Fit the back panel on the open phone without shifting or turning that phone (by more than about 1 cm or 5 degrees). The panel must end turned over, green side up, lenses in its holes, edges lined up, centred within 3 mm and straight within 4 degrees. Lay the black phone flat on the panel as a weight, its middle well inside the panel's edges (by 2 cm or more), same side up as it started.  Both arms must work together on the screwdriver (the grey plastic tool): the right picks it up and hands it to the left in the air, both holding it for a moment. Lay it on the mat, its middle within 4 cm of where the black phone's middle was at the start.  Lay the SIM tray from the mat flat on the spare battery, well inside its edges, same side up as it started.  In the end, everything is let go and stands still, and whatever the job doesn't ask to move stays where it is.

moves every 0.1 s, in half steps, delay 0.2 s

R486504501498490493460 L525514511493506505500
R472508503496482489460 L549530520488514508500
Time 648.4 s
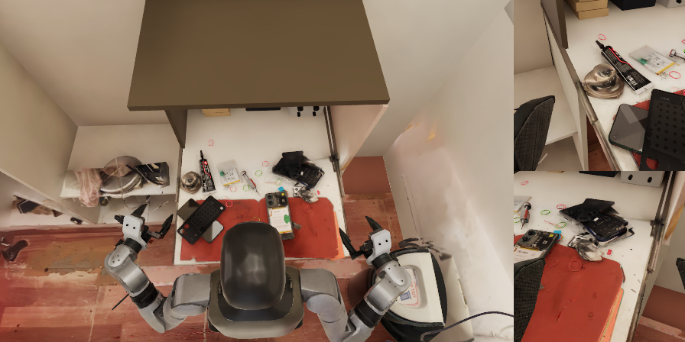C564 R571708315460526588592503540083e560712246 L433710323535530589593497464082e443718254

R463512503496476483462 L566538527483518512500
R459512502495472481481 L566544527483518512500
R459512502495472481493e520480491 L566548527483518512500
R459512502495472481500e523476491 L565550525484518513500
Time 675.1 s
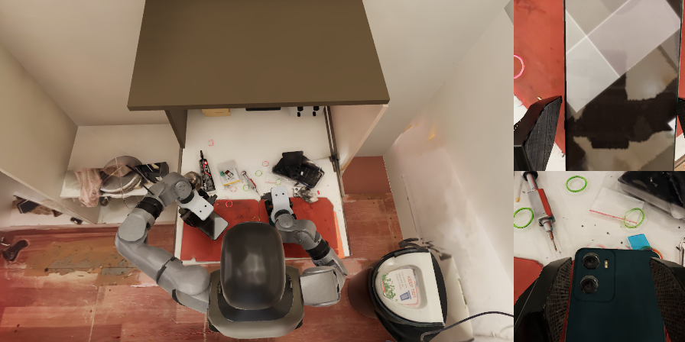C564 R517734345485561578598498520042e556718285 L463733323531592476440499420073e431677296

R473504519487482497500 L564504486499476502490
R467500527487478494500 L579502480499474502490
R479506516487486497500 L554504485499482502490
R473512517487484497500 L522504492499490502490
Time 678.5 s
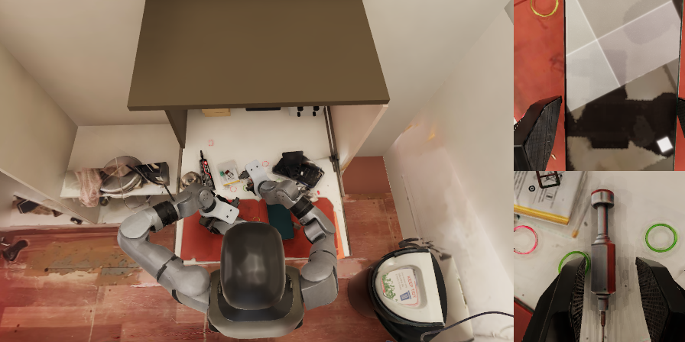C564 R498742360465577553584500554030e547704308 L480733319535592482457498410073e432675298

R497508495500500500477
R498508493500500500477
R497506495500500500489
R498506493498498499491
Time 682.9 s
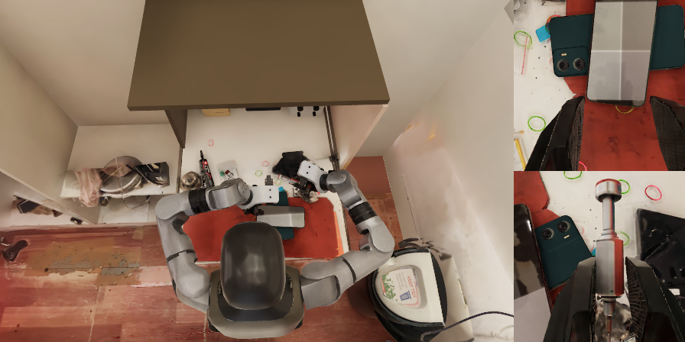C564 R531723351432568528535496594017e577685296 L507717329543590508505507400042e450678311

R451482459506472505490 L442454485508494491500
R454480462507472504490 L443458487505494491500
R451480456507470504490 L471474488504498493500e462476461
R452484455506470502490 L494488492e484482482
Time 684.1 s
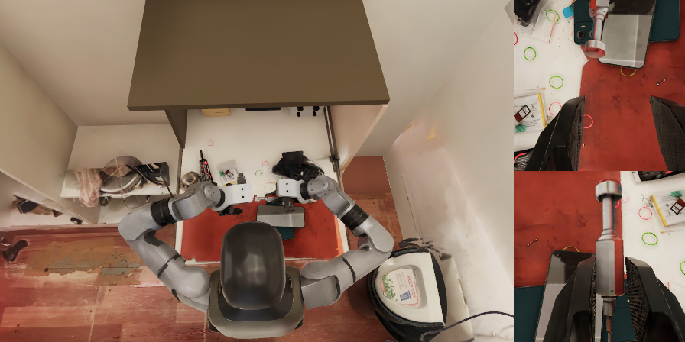C564 R513716334423564505497488599017e576686296 L493705326549586517512513402042e435671300

R486500486500492503490 Le498488496
R485498487500492503490 Le497488495
R483498486500492503490
R485500487500492503490 L501504498
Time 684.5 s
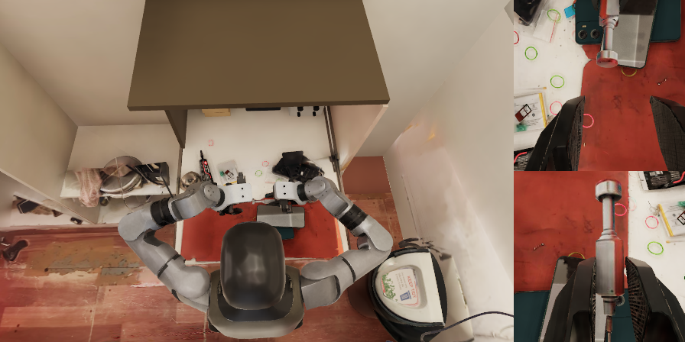C564 R511715332423564503493487599017e576686297 L493705327549585518512514402042e435670300

R489500491
R494500495
R494500495
R495502496
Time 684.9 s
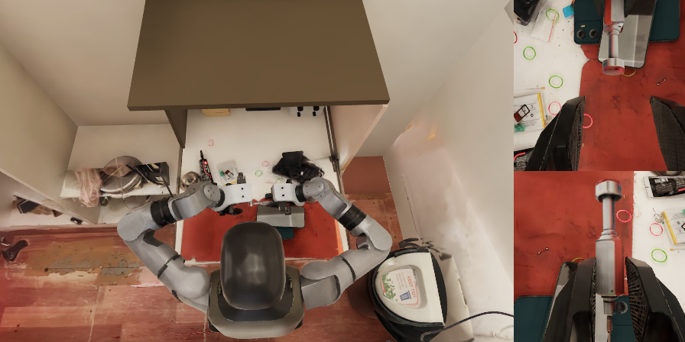C564 R510715331422563501490487599017e576686297 L493705326549586517512513402042e435670300

R495502496
R497502497
hold
hold
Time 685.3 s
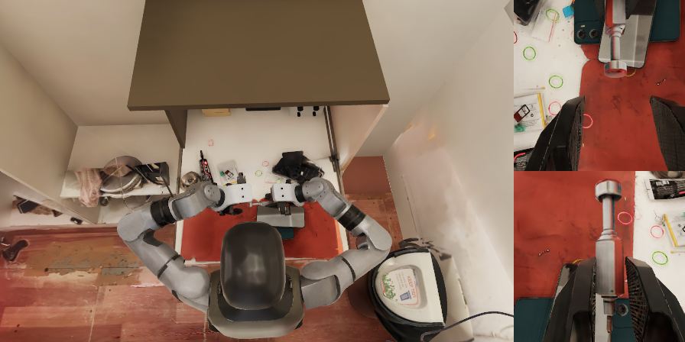C564 R509715331422562500489487599017e576686297 L493706326549586517512513402042e435670300

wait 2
L512510502499502502500
L522518505
L523522506499502504500
L516520506
L512520505
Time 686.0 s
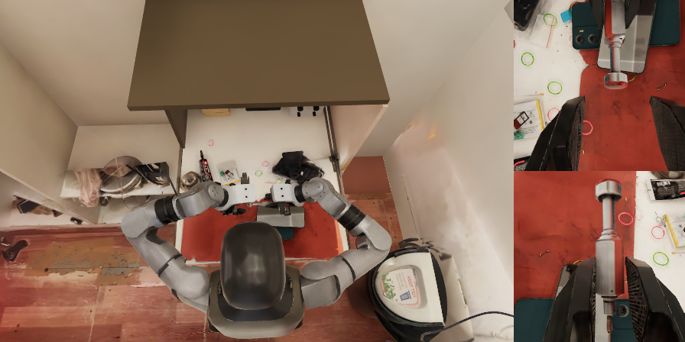C564 R509715330422562500489487599017e576686297 L496707327549586517510513401042e436670302

L509518502
L507518501
L506518502
L509518502
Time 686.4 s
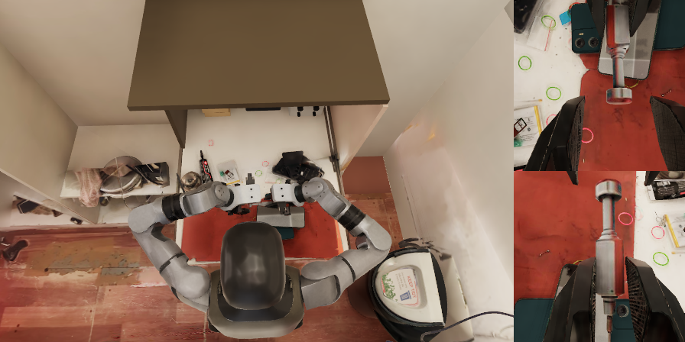C564 R509715330422562500489487599017e576686297 L498710328548586517510513401042e439672304

L506512502
L503506503502500501466e503492503
L500504503502500501466e500490500
L501502498500500500480
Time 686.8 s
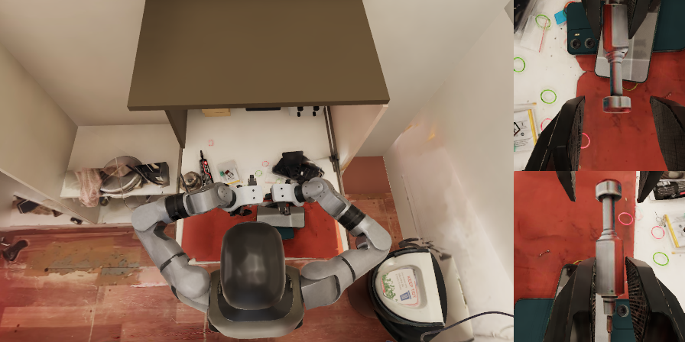C564 R509715330422562500489487599017e576686297 L500712328547587516510512401035e440673305

L503502497500500500491
L501502498500500500492
L501500498500502500492
hold
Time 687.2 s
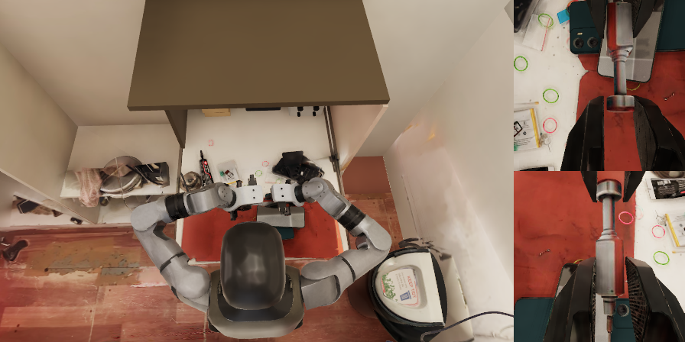C564 R509715330422562499489487599017e576687297 L500713328547587517511513401016e440672305

hold
R500498500501500498524
R500498500501500498524
R525484505498502499517
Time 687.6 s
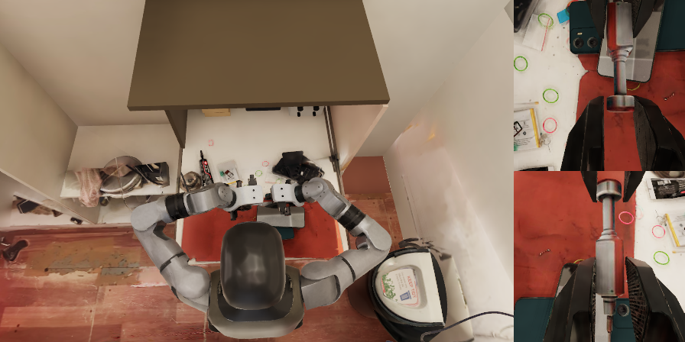C564 R509715330422562499489487599020e576686297 L500713328547587516511513401016e440672305

R551472511
R553486526492508501500 L473512498500490497490
R542510540486512501500 L446524489498482493490
R537530549483516499500 L433532483498478490490
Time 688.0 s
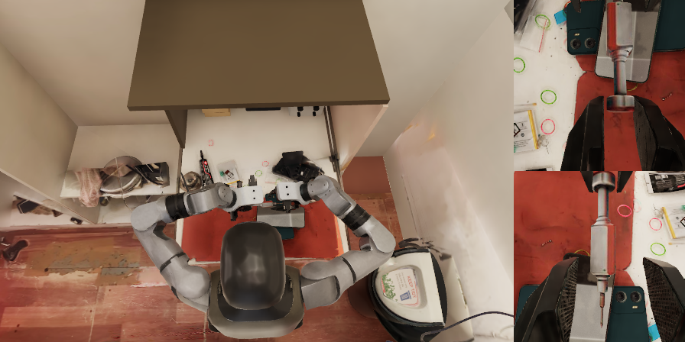C564 R514713332423564500489488599040e577685296 L499713328547587516511512401016e439673304

R530526536488512495500 L462516484501488490490
R528534532490512497500 L464516483501488490490
R526544535488510498500 L453520484502484488490
R528554542487512497500 L436530483499480489490
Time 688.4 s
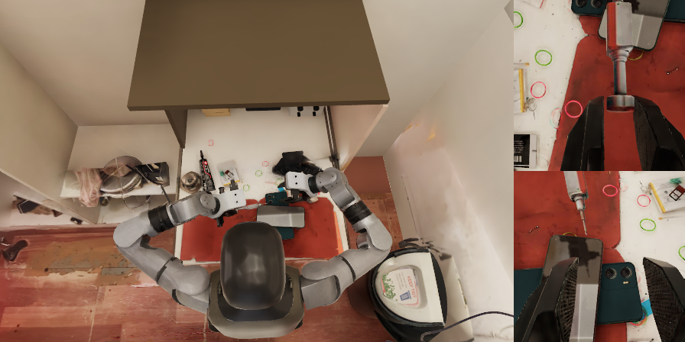C564 R519716338423563500497495600040e576686297 L489718326548586520523510403016e431675296

R524540531491510495500 L462514492503490490490
R518518515497506497500 L462514492503490490490
R507504504 L451522487501484490490
L433532483498478490490
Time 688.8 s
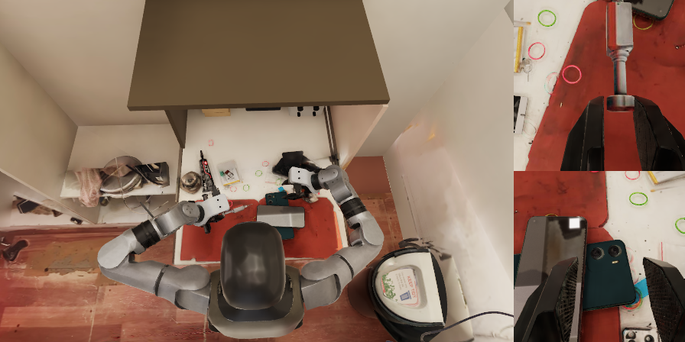C564 R523724344423564501503502600040e573689300 L478723324550582526536508407016e424674282

L461518491501488490490
L458520491501486490490
L446526486499482489490
L428536484497476487490
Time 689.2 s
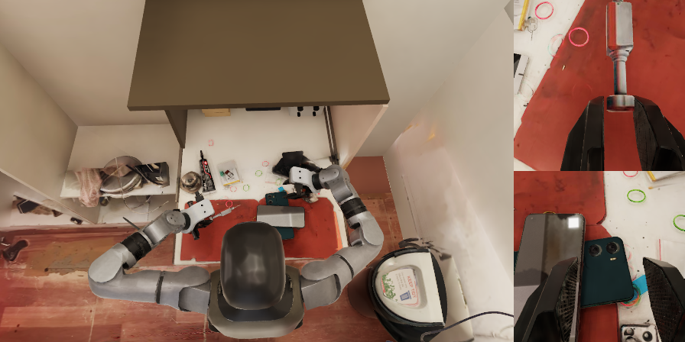C564 R524724344423564501503502600040e573689300 L469727321551580531546505411016e423670273

L451522490501484490490
L451528490499484492490
L443538487496482492490
L434546482496478492490
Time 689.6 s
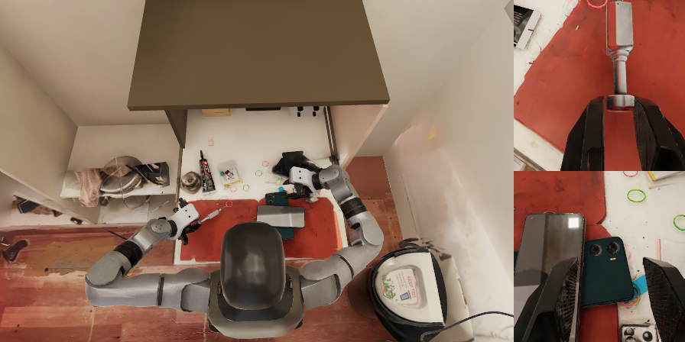C564 R524724344423564501503502600040e573689300 L459732320552577537555502417016e423668269

L458546488497486495490
L478548492498492499490
L490538494
L488526493
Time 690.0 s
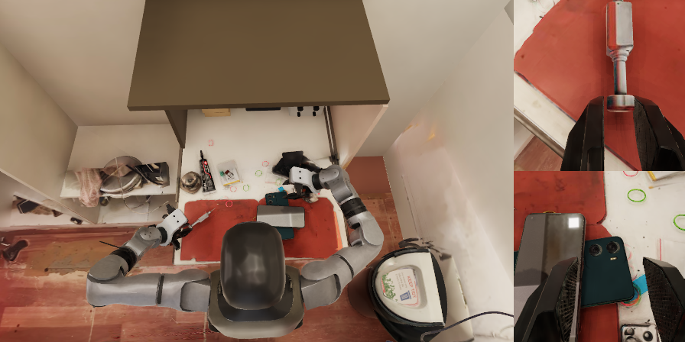C564 R524724344423564501503502600040e573689300 L452739318553575541562499422016e423670270

L490514494497496500521
L494510492497496500521
L492508491496496502514
L493508489
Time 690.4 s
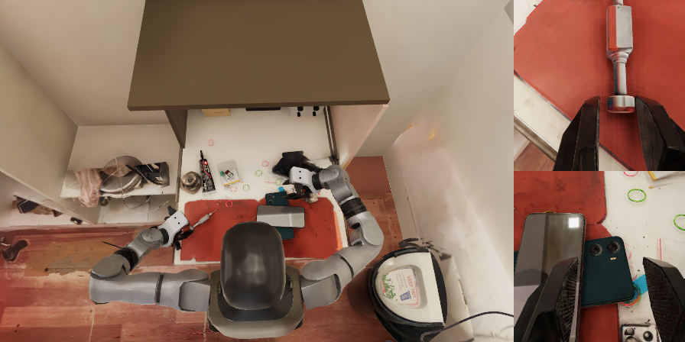C564 R524724344423564501503502600040e573689300 L451742318553574541562499422028e422673271

L491494489
L491480489
L495478491
L499476494
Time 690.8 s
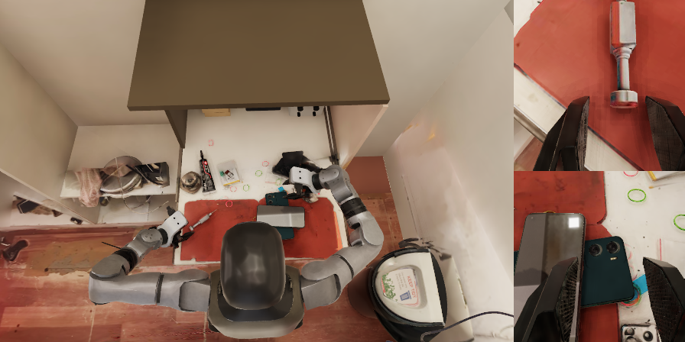C564 R524724344423564501503502600040e573689300 L450742318551575541563500422036e422673270

L498480496
L498480496
L500484497
L498486499
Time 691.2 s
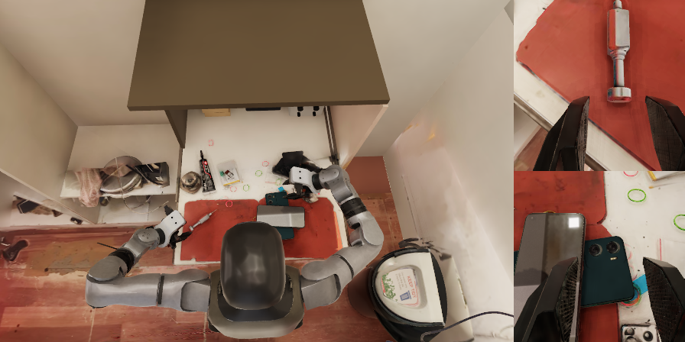C564 R524724344423564501503502600040e573689300 L450738317551576541563500422036e423669269

L497488497
L495488496
L497488497
L498492499
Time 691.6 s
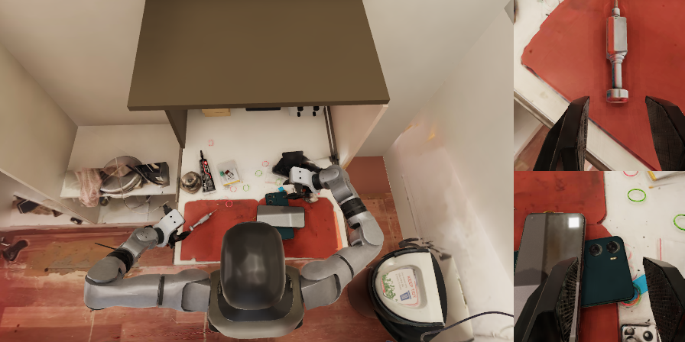C564 R524724344423564501503502600040e573689300 L449735317551576541563500422036e423667268

L498496499
hold
hold
hold
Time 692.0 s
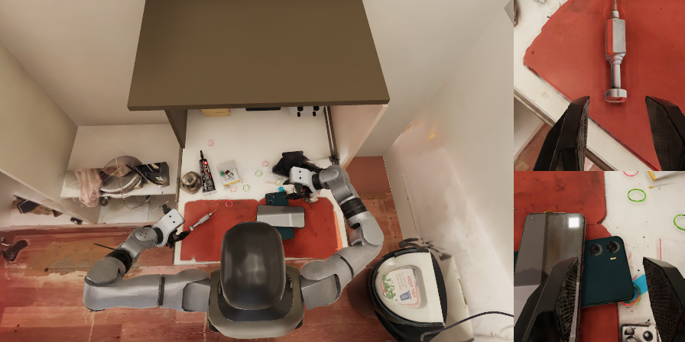C564 R524724344423564501503502600040e573689300 L449734317551576541563500422036e424666267

hold
hold
hold
hold
hold
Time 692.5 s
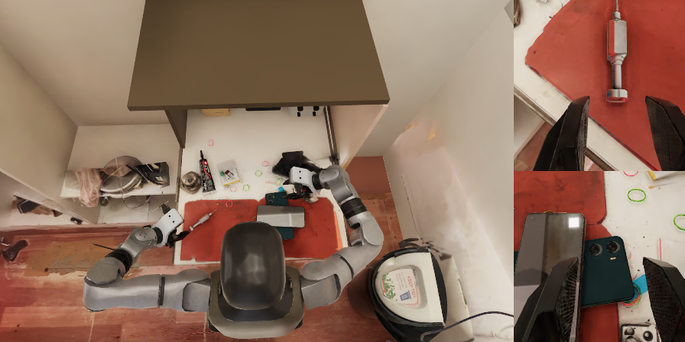C564 R524724344423564501503502600040e573689300 L449734317551576541564499423036e424666267

hold
hold
hold
hold
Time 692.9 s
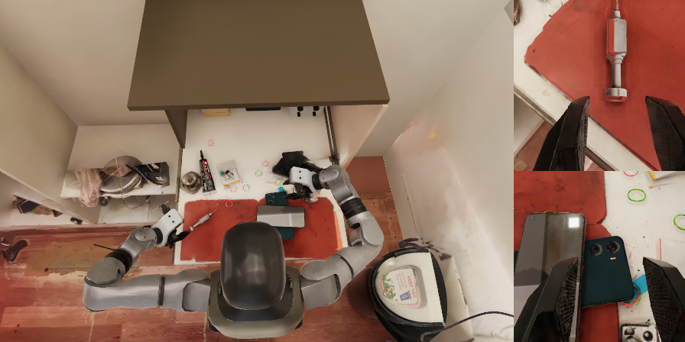C564 R524724344423564501503502600040e573689300 L449734317551576541564499423036e424666267

done
